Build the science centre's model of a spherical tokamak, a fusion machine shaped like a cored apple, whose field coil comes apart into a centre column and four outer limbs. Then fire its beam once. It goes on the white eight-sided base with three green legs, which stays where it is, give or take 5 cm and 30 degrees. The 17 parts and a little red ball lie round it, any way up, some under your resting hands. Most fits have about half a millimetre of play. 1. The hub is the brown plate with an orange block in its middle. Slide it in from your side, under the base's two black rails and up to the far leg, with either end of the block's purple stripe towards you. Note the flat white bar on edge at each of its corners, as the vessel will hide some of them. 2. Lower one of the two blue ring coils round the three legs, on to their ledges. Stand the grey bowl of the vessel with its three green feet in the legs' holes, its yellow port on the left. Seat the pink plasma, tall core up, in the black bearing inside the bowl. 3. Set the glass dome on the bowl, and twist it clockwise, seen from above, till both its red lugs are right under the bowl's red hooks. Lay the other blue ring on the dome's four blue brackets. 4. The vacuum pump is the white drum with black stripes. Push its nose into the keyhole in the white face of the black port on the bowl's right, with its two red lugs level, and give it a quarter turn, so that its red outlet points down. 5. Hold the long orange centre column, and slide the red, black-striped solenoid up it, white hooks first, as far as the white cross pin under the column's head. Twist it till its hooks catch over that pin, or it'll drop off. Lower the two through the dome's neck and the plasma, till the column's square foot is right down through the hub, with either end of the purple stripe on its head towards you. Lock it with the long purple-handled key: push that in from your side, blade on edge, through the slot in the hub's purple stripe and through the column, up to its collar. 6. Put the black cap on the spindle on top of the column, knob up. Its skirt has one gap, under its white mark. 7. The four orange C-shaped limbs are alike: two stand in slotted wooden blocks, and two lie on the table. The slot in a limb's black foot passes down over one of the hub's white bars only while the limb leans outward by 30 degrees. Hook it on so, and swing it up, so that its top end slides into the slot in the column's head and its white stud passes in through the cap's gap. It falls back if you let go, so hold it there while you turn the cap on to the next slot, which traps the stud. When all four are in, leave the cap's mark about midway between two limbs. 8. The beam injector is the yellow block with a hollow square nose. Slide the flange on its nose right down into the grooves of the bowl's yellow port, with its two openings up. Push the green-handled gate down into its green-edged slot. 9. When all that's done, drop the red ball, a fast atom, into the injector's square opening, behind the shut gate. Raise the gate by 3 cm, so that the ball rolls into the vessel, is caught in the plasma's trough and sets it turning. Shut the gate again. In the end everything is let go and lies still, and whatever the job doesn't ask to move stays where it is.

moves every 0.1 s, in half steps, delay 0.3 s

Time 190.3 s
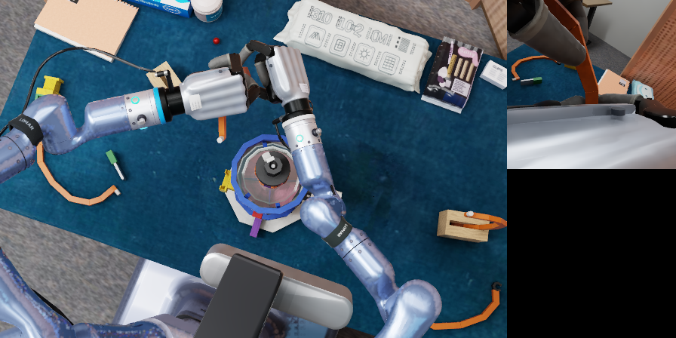C581 R496759340407534514502466594012e566742234 L494745332523586546597480490023e396695272

L497508499
L497508499
L498506501
L498504501
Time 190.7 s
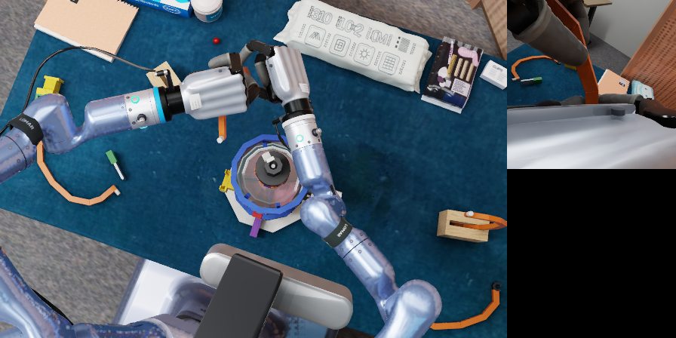C581 R496759340407534514502466594012e566742234 L494745332523586546597480490023e396695273

hold
hold
hold
L500500500501500502477
